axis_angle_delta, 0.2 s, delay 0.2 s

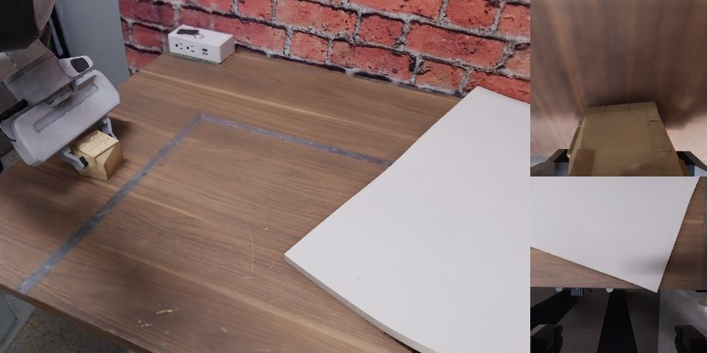R 326 -248 301, -2 -3 -100, 1 -100 3, 78. L 555 580 37, -2 -58 -82, 100 -3 -1, 60. Camera 73 54 546, 69 30 -66, 40 -92 0

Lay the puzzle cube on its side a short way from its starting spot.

left position: 0.0 0.0 1.2; rotation: 0.94 0.21 0.25 4.5; gripper: 5.5
